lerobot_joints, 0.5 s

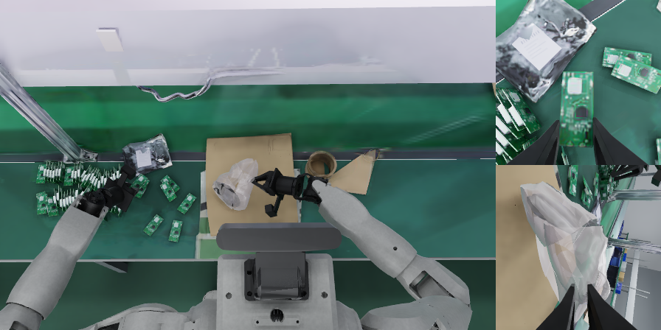R joints -13 -40 46 107 55 26 22, 468 28 125, 27 86 -44, 13 42 90, 11. L joints -25 64 -2 -105 37 30 20, 455 438 71, 52 -29 -80, -55 -83 -6, 32. Camera 32 43 1345, 37 1 -93, 1 -100 0
{"right_j1.pos": -13.0, "right_j2.pos": -40.5, "right_j3.pos": 45.5, "right_j4.pos": 106.8, "right_j5.pos": 55.2, "right_j6.pos": 25.9, "right_j7.pos": 21.6, "right_grip.pos": 12, "left_j1.pos": -24.9, "left_j2.pos": 64.1, "left_j3.pos": -1.9, "left_j4.pos": -104.8, "left_j5.pos": 37.0, "left_j6.pos": 30.3, "left_j7.pos": 20.1, "left_grip.pos": 35}

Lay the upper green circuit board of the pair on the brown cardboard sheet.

{"right_j1.pos": -12.6, "right_j2.pos": -40.5, "right_j3.pos": 45.4, "right_j4.pos": 107.1, "right_j5.pos": 55.3, "right_j6.pos": 25.7, "right_j7.pos": 20.7, "right_grip.pos": 0, "left_j1.pos": -24.9, "left_j2.pos": 64.1, "left_j3.pos": -1.9, "left_j4.pos": -104.8, "left_j5.pos": 37.1, "left_j6.pos": 30.4, "left_j7.pos": 20.0, "left_grip.pos": 20}
